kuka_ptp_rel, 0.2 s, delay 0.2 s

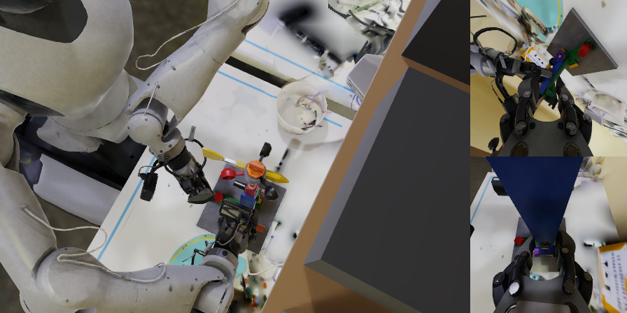R joints 3 -58 -44 -63 -38 -42 -38, 454 -82 131, -4 88 -47, 100 4 1, 38. L joints -7 -90 29 -110 65 -12 -71, 348 -94 175, 64 -27 -72, -35 73 -59, 27. Camera 508 -254 1199, -13 26 -96, 90 44 0

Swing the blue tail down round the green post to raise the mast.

R: PTP_REL {A1 -0.01, A2 -0.02, A3 0.01, A4 0.03, A5 -0.08, A6 -0.01, A7 -0.08}
R: GRIP(51.1)
L: GRIP(28.1)
